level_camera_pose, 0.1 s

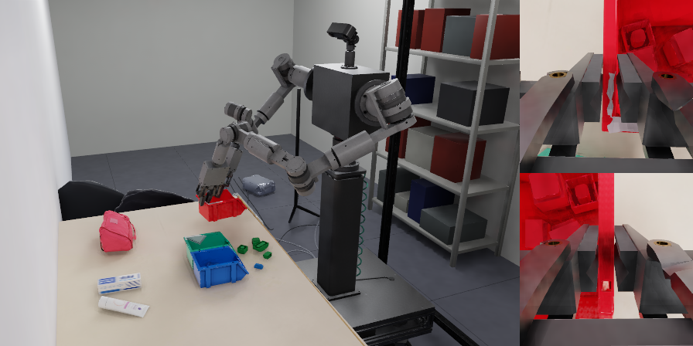R -179 751 1814, -37 90 -23, -50 2 87, 10. L -219 743 1708, -30 89 35, 87 10 49, 10. Camera 896, 0 34 94, 100 0 0
R455688703463590477450502587010 L445686677470589535587510549010

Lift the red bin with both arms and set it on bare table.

R457689706464590477450502587000 L447687680470589535587510548000
